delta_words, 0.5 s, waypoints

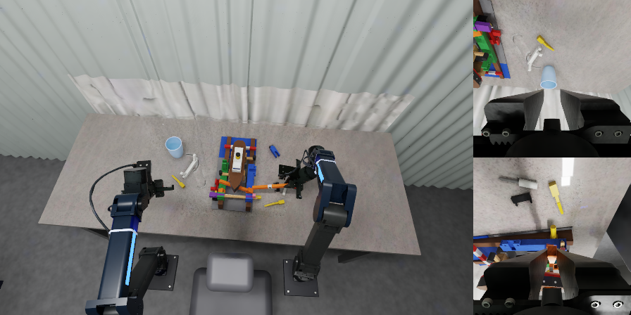R 209 998 405, -50 87 -2, -13 -10 -99, 12. L -300 862 348, -5 82 57, -100 -1 -8, 24. Camera 1173, 0 88 47, 100 0 0

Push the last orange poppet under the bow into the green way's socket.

R left 30 down 9 near 7 ccw 2 tipleft 3 close 12 L right 0 tipaway 0 open 1
